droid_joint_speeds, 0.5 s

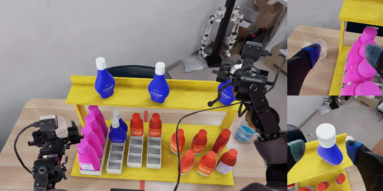R joints 85 58 -55 90 59 -37 -59, 450 -300 461, 84 -23 -49, -27 -96 0, 60. L joints 9 -25 -21 128 -26 10 45, 322 280 311, 93 19 -31, 20 -98 0, 66. Camera -79 -25 940, 65 4 -76, 5 -100 0

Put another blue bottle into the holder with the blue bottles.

[-0.12, -0.15, 0.18, -0.19, -0.14, 0.13, 0.01, 0.34, 0.00, 0.00, 0.00, 0.00, 0.00, 0.00, 0.00, 0.25]
